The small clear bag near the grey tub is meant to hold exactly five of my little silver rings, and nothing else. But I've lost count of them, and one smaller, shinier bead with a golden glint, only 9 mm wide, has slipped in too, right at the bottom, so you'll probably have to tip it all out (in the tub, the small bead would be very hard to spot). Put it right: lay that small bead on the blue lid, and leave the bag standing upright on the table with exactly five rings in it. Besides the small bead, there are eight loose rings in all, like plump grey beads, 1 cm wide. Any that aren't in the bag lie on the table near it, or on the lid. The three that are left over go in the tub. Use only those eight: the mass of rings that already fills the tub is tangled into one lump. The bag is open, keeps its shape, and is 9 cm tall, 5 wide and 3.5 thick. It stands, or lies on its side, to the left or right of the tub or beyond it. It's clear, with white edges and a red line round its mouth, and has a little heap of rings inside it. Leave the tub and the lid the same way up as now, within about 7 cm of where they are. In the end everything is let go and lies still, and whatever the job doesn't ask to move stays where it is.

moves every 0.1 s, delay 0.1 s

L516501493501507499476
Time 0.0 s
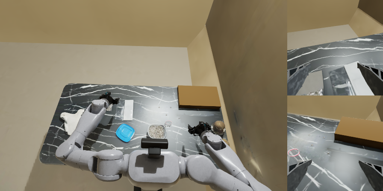C557 R590782375483560579598500521082e625716256 L445784433525560576595499470083e402736311

L532502486501514498475
L547506478501521498486
L555507474502524498500
L559507473501525498500
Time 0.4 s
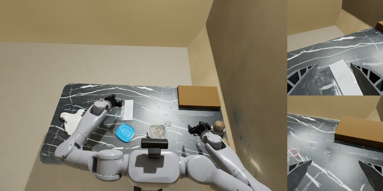C557 R590782375483560579598500521082e625716256 L459785426543558569586498449058e402736311

L560505473501526497500
L560504474502526496500
L558507475502525497500
L559508475502525497500
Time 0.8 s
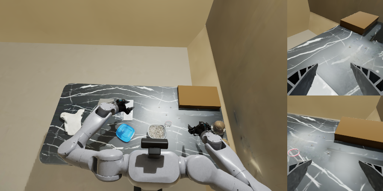C557 R590782375483560579598500521082e625716256 L483788414568554549560496420058e405738314

L559507475502524497500
L559507475502523497500
L560507475502523497500
L559509475501522497500
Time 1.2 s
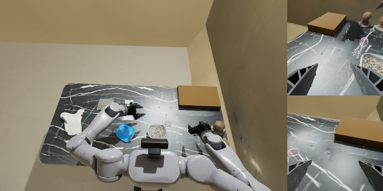C557 R590782375483560579598500521082e625716256 L507791402583550524529497404058e412744322

L559509475501521497500
L558514476502520497500
L558518478502520497500
L546524485501516498500
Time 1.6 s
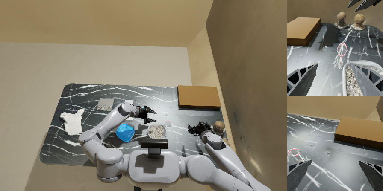C557 R590782375483560579598500521082e625716256 L530797391588547499499499400058e425749332

L536526492501513499500
L518517497500507500500
L507504499
hold
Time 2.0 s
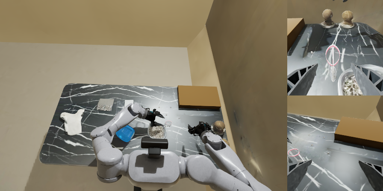C557 R590782375483560579598500521082e625716256 L541805387588545486484500401058e438752338

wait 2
L507504500
L515509500500499500500
L519510498
L518510497
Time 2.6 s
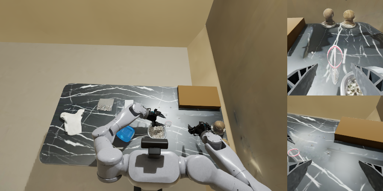C557 R590782375483560579598500521082e625716256 L545806387588545486485500401058e441753339

L517510497
L517510497
L510506497
L504503498
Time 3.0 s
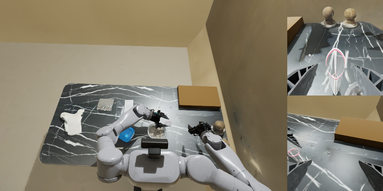C557 R590782375483560579598500521082e625716256 L551809386588545486485500401058e446754340

hold
hold
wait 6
L500500500500500500462
L500500500500500500462
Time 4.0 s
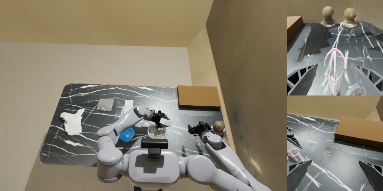C557 R590782375483560579598500521082e625716256 L551810386588545486485500401051e446755340

L500500500500500500476
L500500500500500500488
L500500500500500500488
L500500500500500500488
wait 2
L500485500501501501490
L500470500503502501490
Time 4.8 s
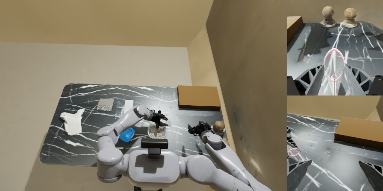C557 R590782375483560579598500521082e625716256 L551810386588546486485500401033e446754340

L498451502506503501490
L495442502508504502490
L475456502516510504490
L454475500523515507490
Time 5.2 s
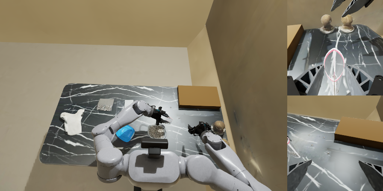C557 R590782375483560579598500521082e625716256 L549793385585550485478509403033e438749341

L441494500525515509490
L440499498526516509490
L439504498527516510490
L439504498527516511490
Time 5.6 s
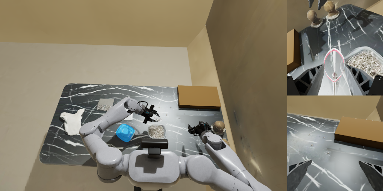C557 R590782375483560579598500521082e625716256 L527790386576564488455539420033e423739339

L440504498528517511490
L441504498528518510490
L441506497527517510490
L440508496526516510490
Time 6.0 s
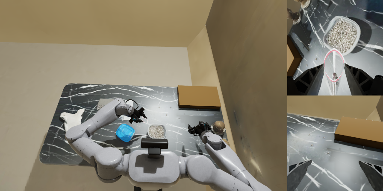C557 R590782375483560579598500521082e625716256 L503793386564577500431558456033e409731329

L441509495524515509490
L441509496523514509490
L447514495520512508490
L453519495518511507490
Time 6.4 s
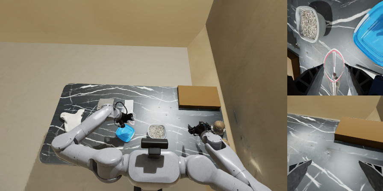C557 R590782375483560579598500521082e625716256 L479797387557581516419558496033e399723315

L471527495513508505490
L486532496508505504490
L496533496505504503490
L500531498504503502490
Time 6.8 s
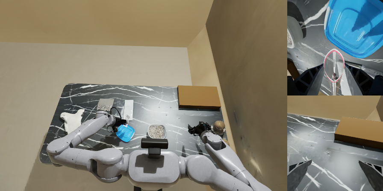C557 R590782375483560579598500521082e625716256 L469807386554581525416551516033e396722309

L501519499
L501507498
hold
hold
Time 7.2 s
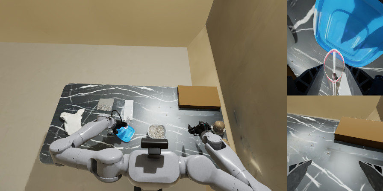C557 R590782375483560579598500521082e625716256 L469814386553581526415550519033e397724310

hold
L499499501507500498490
L498500502513500497490
L497505495512500497490
L499506494512500497490
L499505494511500497490
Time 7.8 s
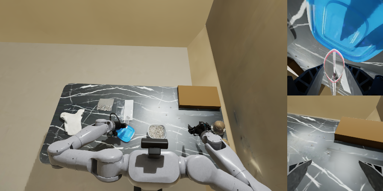C557 R590782375483560579598500521082e625716256 L468814387557572540418549528033e396723307

L499505493509501497490
L499503495508500498490
L497503496506500499490
L499502497505500499490
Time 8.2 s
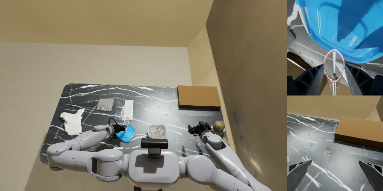C557 R590782375483560579598500521082e625716256 L468815386560563549420549535033e396723304

L498501498505500499490
L499501497505500499490
L498501498506499499490
L498501498505500499490
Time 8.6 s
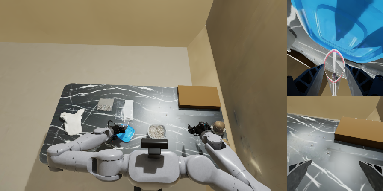C557 R590782375483560579598500521082e625716256 L468814385561557555421547539033e396723303

L499501497505500499490
L499500498506500499490
L500501497506500498490
L499501498506500498490
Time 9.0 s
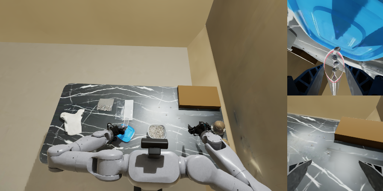C557 R590782375483560579598500521082e625716256 L468814385563551559422545544033e396724303

L499501497506500499490
L499501497506500499490
L500501497506500498490
L500501497507500498490
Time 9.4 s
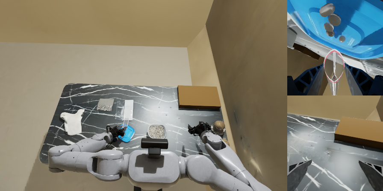C557 R590782375483560579598500521082e625716256 L467813384564543564423543548033e396726302

L499502497507500498490
L499502497507500498490
L499502497507500498490
L500502498504500499490
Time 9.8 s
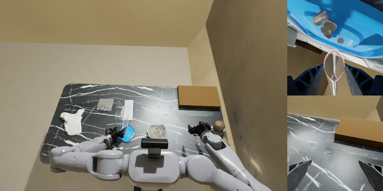C557 R590782375483560579598500521082e625716256 L467813383565533568425540553033e397728302

L500502499
hold
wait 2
R485503499498499499500 L498491501492498496490
R469506498496498498500 L497481502484497491490
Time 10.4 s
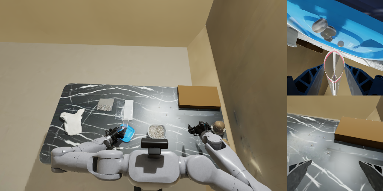C557 R590783375484560578598500521082e626715258 L467814382565533568425541552033e397729302

R448508497493496498500 L494476508480496483490
R439510497492495498500 L491481511478494478490
R433510497492492497500 L489487512478493476490
R433510496492492496500 L487490512477493476490
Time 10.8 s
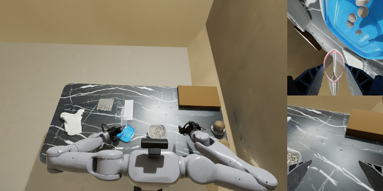C557 R572787375484568572598500521082e630712277 L465807384570536561438573528033e395723301

R432510496492491495500 L487492512476493477490
R431513494492490494500 L488491513477493477490
R431514493492491495500 L489492512477493477490
R431514492491492496500 L489493512476494477490
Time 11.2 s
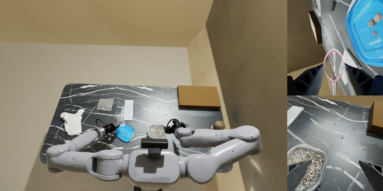C557 R548791375484577562596498527082e623701320 L461805387576534555466594490033e395723303

R432513493492492497500 L489494512475494477490
R432512494493493497500 L488495513476494477490
R434513493492494497500 L488496512476494477490
R433512493492494498500 L488497513475494478490
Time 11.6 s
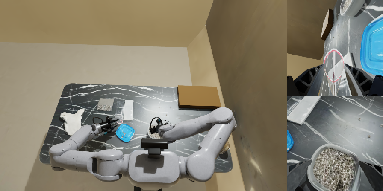C557 R523797374484585551594498534082e602704345 L456803391582527550501587451033e397727305

R435513495492495498500 L489499511477494479490
R435514495493495497500 L491499510479495480490
R436516494493495497500 L495503506483496484490
R436518493493495498500 L497502504487497486490
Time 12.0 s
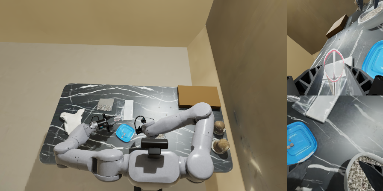C557 R498802373485591539592498540082e579711355 L453802395585521549527561426033e400732309

R437519493494496499500 L498502501493498492490
R437520493494497499500
R446518493495497498500 L499499502
R455514493496498499500
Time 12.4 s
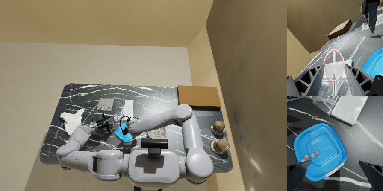C557 R475810373486594531590499544082e558718357 L452803395586518548534551421033e402737308

R474508495 L499498501
R489502496 L500498501
R498500498 L500498501
L500498501
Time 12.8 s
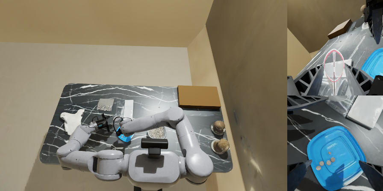C557 R467813372486595528589500545082e549722355 L452803395586518548534551421033e402737308

L500498501
L500498501
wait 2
R512501506500498500460
R524502513500497500460
R543503526501498500460
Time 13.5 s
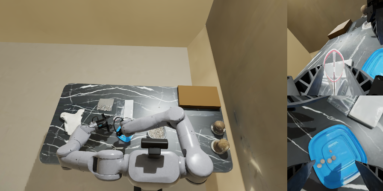C557 R468813372485595527588501547060e551721356 L452803396586518549534551421033e402737308

R552502530501499500473
R558503533501500499485
R557502533501500499495
R558502532501500500500
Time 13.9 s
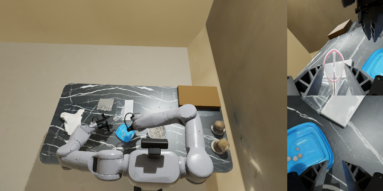C557 R487814381483595527586501551024e568717357 L452803396586517549534551421033e402737308

R557502532501500500500
R558503531501500499500
R557502531501499499500
R557502531
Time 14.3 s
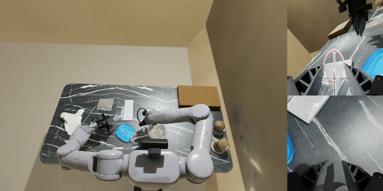C557 R508815391482595527584501553023e583713354 L452803396586517549534551421033e402737308

R558502532501501500500
R558502531501500500500
R558503531501500499500
R557502531501500499500
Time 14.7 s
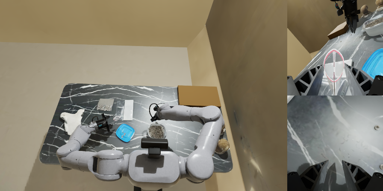C557 R529816402481594527583501556023e595710350 L452803396586517549534551421033e402737308

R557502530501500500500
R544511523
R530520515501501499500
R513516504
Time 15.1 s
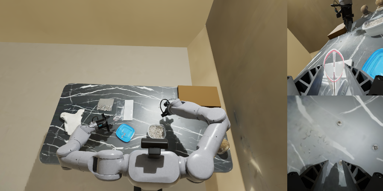C557 R547819412480594528582501557023e600710347 L452803396586517549534551421033e402737308

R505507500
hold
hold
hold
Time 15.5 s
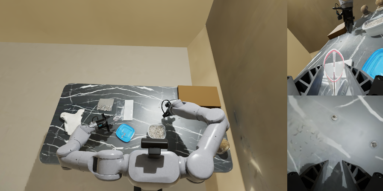C557 R549822412480594528582500557023e600711347 L452803396586517549534551421033e402737308

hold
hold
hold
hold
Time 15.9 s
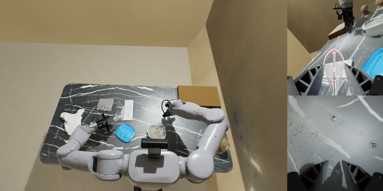C557 R549822412480594528582500557023e600711347 L452803396586517549534551421033e402737308

hold
R498499494497508499500
R496498488495517499500
R491495481492525500500
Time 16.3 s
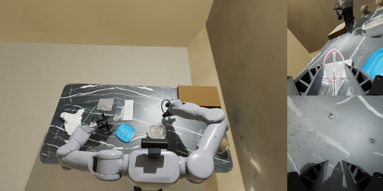C557 R549822411484595527587500549023e600712347 L452803396586517549534551421033e402737308

R492495477490531499500
R490495476489532499500
R488495476489531499500
R488495476490530499500
